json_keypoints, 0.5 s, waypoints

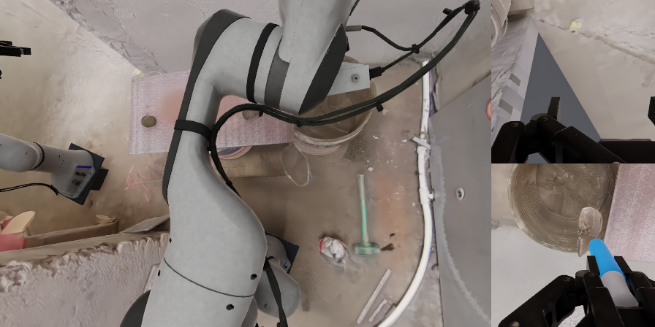R 516 -431 612, 23 6 -97, -47 88 -6, 23. L 350 529 515, 48 -1 -88, 0 100 -1, 89. Camera 216 -520 1168, 7 24 -97, 38 -90 -20
{"right": {"points": [488.2, -438.5, 728.7, 526.4, -449.9, 613.5, 506.1, -412.2, 611.0]}, "left": {"points": [292.1, 530.4, 620.6, 349.8, 583.7, 514.8, 349.5, 475.0, 515.7]}}

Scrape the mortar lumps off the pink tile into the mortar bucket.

{"right": {"points": [439.9, -379.6, 760.1, 475.9, -387.0, 645.4, 466.1, -369.4, 643.0]}}
